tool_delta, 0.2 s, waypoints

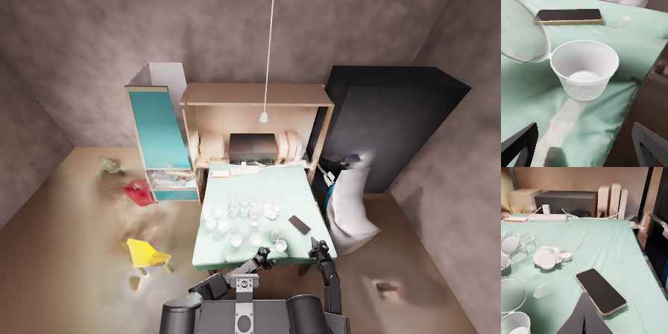R 371 1093 487, -19 16 97, 98 1 20, 0. L 159 1280 469, 74 38 55, 60 -2 -80, 79. Camera 1305, 1 72 69, 100 -2 0

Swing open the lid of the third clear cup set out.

R500500500501500500500 L551519420500503501501
